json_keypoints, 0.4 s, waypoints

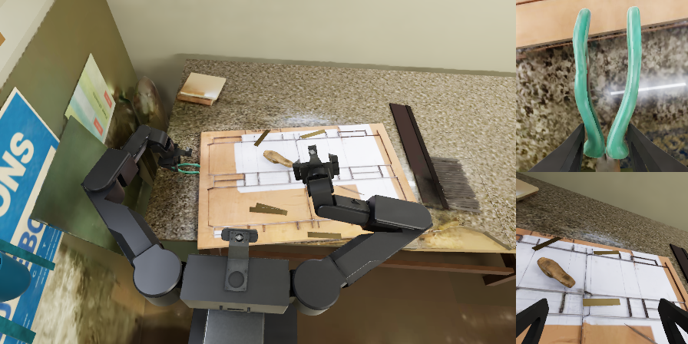R 423 -225 293, 93 -1 -38, 10 -95 28, 100. L 513 319 69, 0 -20 -98, -100 2 -1, 39. Camera -184 -46 1088, 56 1 -83, 5 -100 2
{"right": {"points": [311.6, -223.4, 338.4, 416.5, -168.0, 276.1, 428.8, -282.0, 309.9]}, "left": {"points": [512.9, 343.1, 186.3, 484.0, 319.4, 68.5, 542.7, 318.5, 69.0]}}

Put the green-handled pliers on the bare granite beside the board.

{"right": {"points": [311.6, -223.4, 338.4, 416.5, -168.1, 276.1, 428.7, -281.9, 309.8]}, "left": {"points": [518.3, 360.3, 158.5, 509.1, 334.9, 41.1, 529.1, 335.0, 41.2]}}
